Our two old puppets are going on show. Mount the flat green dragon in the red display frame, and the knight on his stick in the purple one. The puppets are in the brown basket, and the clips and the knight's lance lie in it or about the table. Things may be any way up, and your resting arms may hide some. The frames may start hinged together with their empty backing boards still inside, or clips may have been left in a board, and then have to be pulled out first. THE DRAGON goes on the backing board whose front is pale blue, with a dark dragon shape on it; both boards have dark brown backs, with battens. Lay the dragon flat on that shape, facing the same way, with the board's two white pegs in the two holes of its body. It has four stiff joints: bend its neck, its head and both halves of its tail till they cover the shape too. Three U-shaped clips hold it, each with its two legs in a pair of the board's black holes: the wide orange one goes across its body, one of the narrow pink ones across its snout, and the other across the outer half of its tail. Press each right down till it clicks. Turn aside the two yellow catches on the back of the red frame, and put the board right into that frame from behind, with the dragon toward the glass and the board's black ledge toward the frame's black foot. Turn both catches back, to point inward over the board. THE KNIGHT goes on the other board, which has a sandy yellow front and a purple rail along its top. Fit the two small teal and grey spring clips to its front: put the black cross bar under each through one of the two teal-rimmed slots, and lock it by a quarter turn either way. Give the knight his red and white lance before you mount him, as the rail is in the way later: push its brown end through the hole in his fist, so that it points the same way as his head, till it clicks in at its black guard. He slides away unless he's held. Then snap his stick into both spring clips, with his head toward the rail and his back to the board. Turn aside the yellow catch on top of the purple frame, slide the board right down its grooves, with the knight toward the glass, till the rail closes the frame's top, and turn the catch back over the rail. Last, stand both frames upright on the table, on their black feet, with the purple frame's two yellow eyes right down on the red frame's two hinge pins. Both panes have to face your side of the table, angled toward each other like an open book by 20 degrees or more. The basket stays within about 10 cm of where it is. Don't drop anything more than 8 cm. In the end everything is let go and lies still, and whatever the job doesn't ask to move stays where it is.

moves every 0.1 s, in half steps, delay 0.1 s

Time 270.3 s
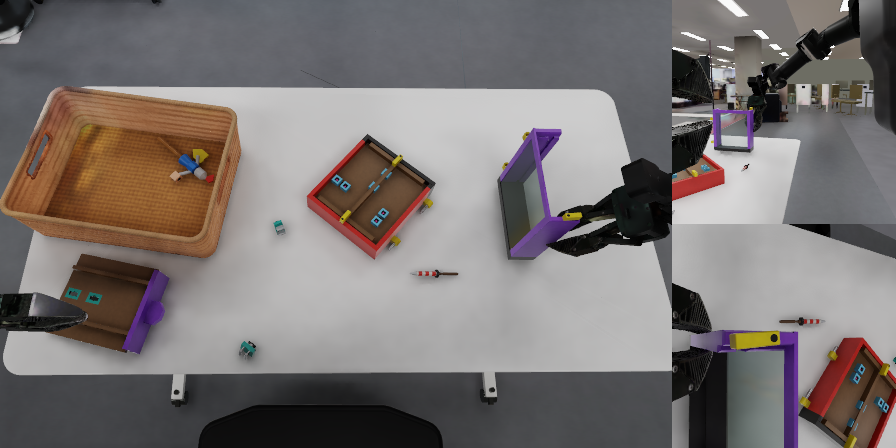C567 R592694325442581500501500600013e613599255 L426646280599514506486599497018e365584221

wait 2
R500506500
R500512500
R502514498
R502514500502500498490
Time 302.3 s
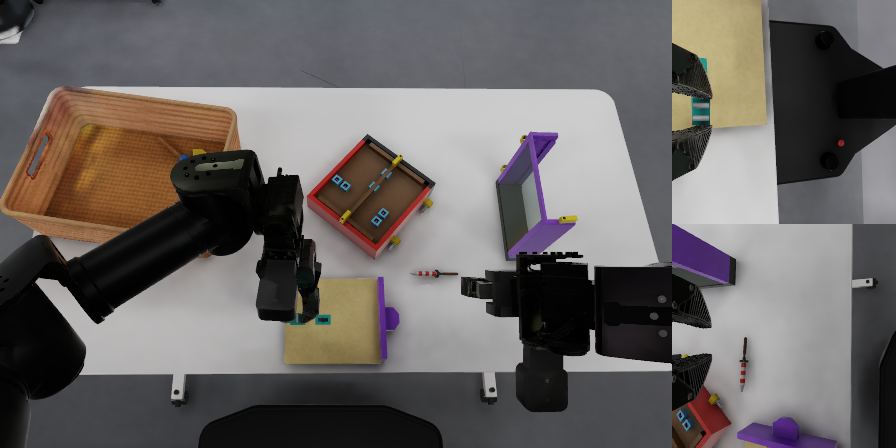C567 R558681301499594534400500497025e624588237 L484706290501592460400503502025e420634270

L510510505492494503490
L507508507492496503490e521472526
L504504504e510472525
L495500510
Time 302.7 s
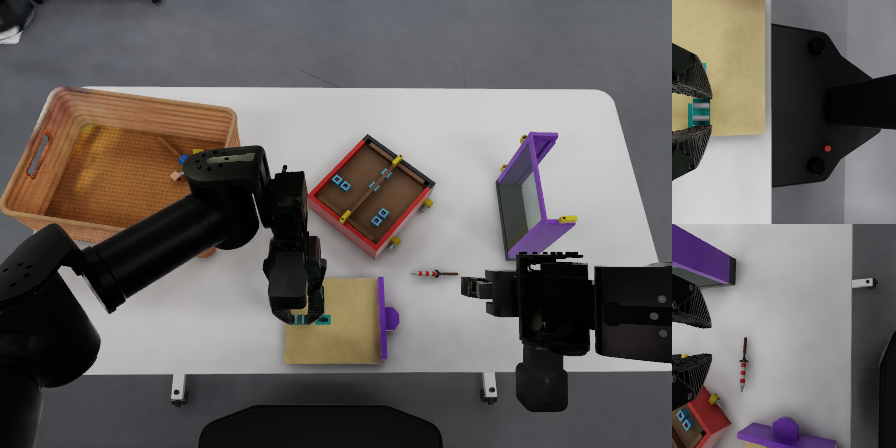C567 R558681301499594534400500497025e624588237 L486709290502589454400501498025e424632273

hold
hold
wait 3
L500506502
L500512502
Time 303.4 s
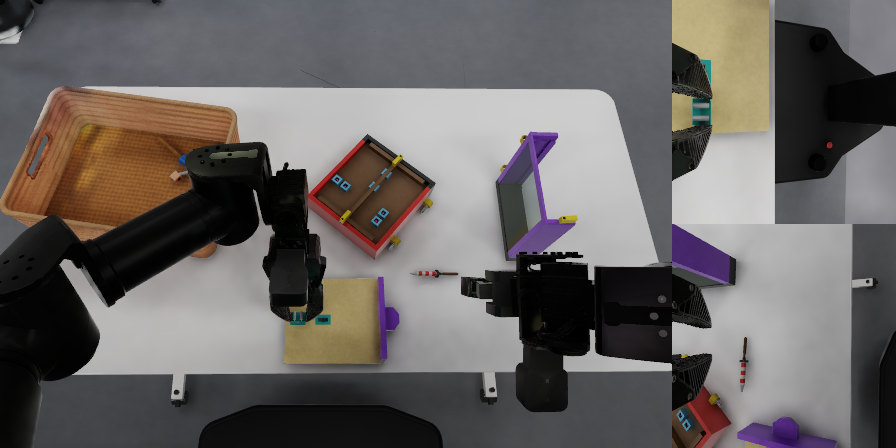C567 R558681301499594534400500497025e624588237 L486709291501589455400500499025e424630274

L498512500
L500512500e505478515
L500514500e506476519
L492516503
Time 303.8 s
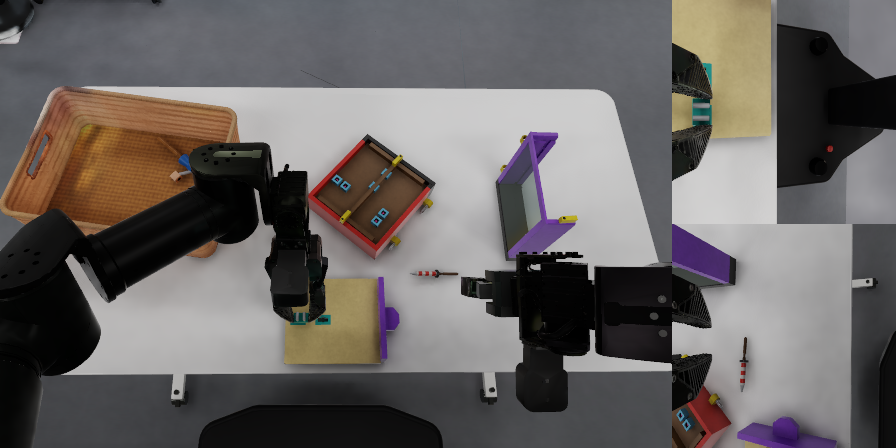C567 R558681301499594534400500497025e624588237 L487710291502589454400502499025e425629275

L490514501
L490514501
L490514501
L492512499
L492512499
L490512501
L490512501
L492512499
L492512499
L490512499
L490512499
L490512499
L492512499
L496506500500500502490
L500500500500500500490
L500500502500500500516
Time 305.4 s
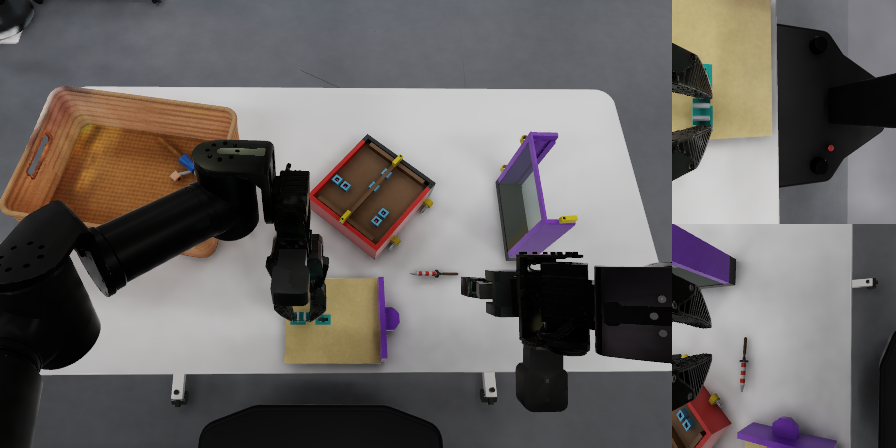C567 R558681301499594534400500497025e624588237 L487710291502589454400502500025e426627276

L498502500500500500516
L498502500500500500514
L498500500500500500507e498492504
hold
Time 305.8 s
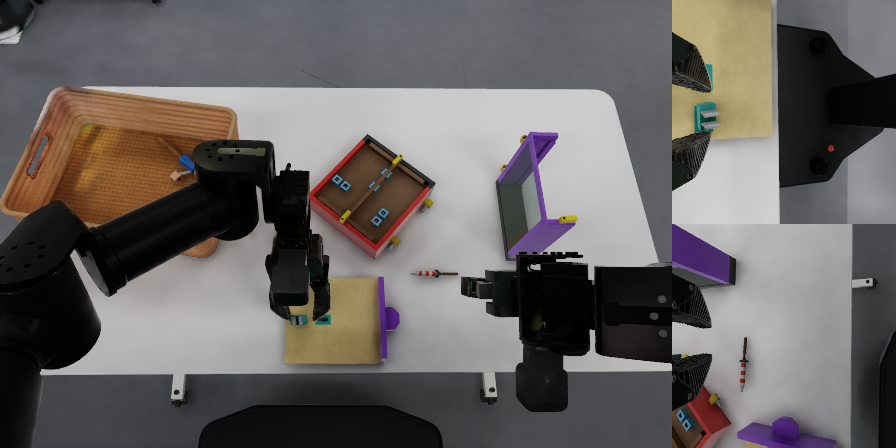C567 R558681301499594534400500497025e624588237 L487711291502589454400502500038e426627276

hold
hold
hold
L499476512
L500452524
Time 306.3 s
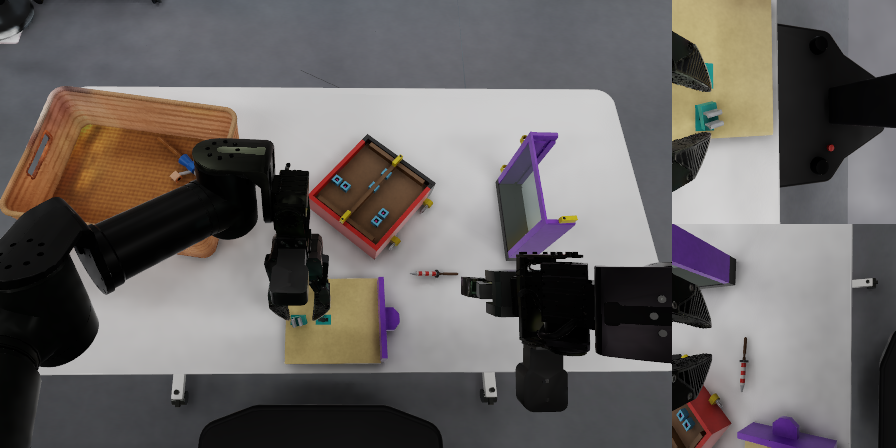C567 R558681301499594534400500497025e624588237 L487710292502589454400502500039e425626277

L501448532508500503507
L503456526514500503507e482456518
L503476512510502503505e486466515
L497492506
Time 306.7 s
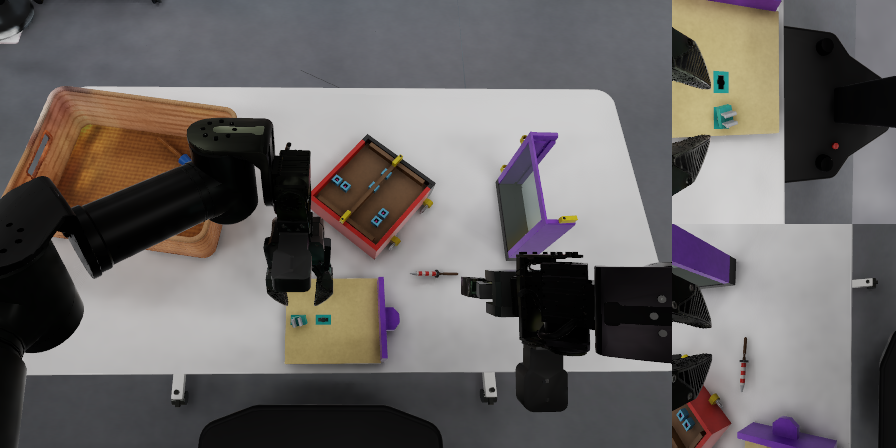C567 R558681301499594534400500497025e624588237 L487701297500591459400500499044e423621279

hold
hold
hold
L500502496507496493495
L499504492515490487495
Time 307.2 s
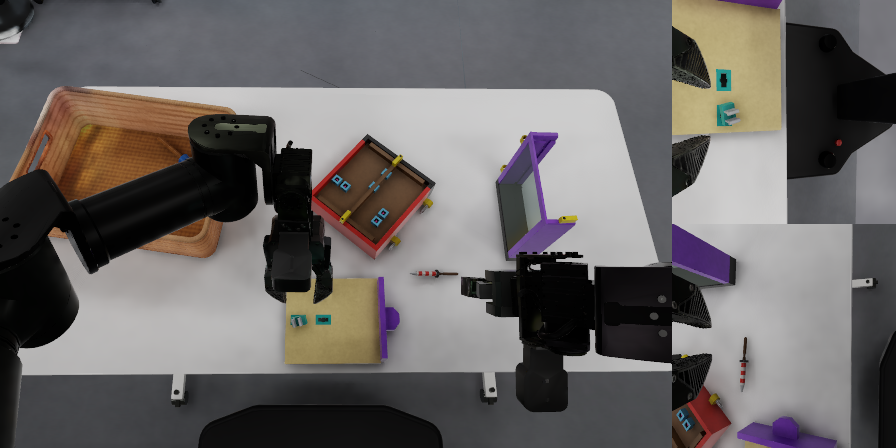C567 R558681301499594534400500497025e624588237 L487701297501592460400500499045e421619279

L489506485524488482500
L494506477526488479500
L492506475526486479500
L494506475524488480500
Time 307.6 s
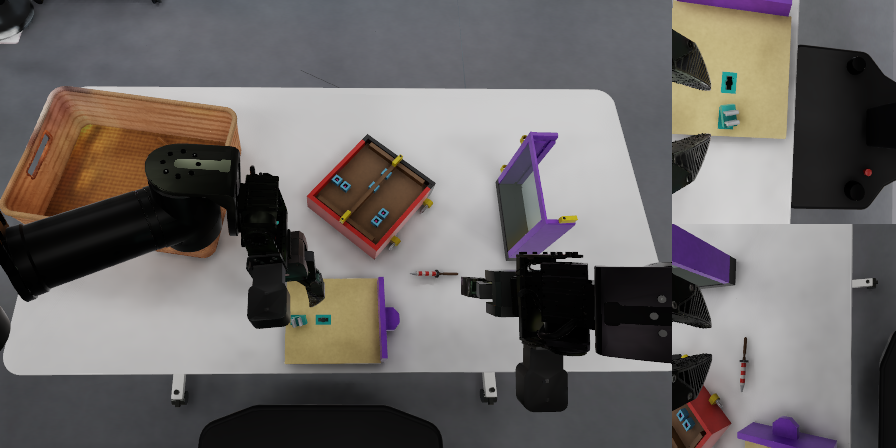C567 R558681301499594534400500497025e624588237 L486703295516596478401514491042e405619272

L496502479515494487500
L500502484513494489500
L499502490518490486500
L494506483518490486500
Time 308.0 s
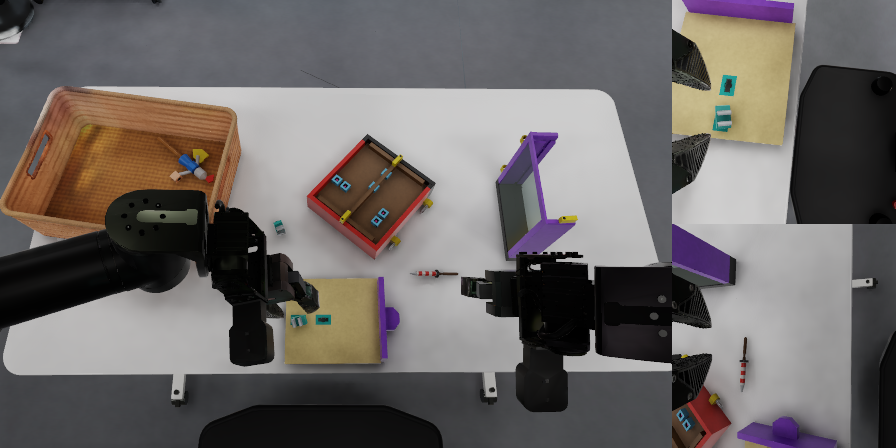C567 R558681301499594534400500497025e624588237 L485703293527596493404526487042e393620263

L494504481515492487500
L496504483513492487500
L497502490507496493500
L499502492
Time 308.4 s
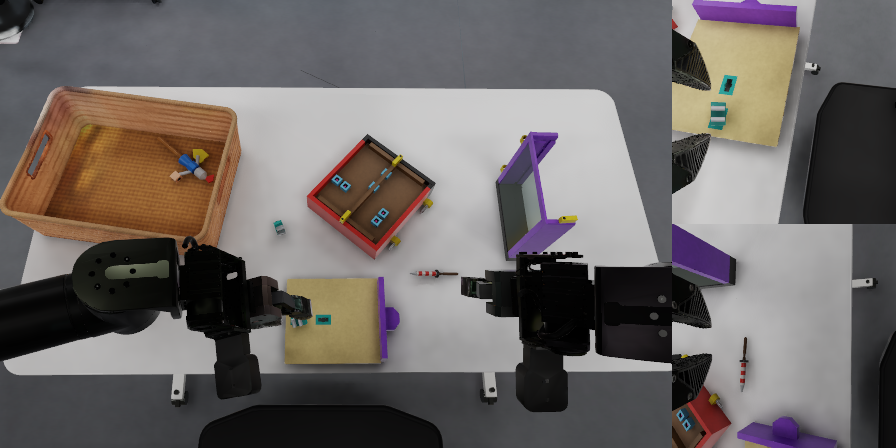C567 R558681301499594534400500497025e624588237 L484704290535594505408535485042e386620255

hold
hold
L506510501498500502500
L508518501496500504500
L506522499
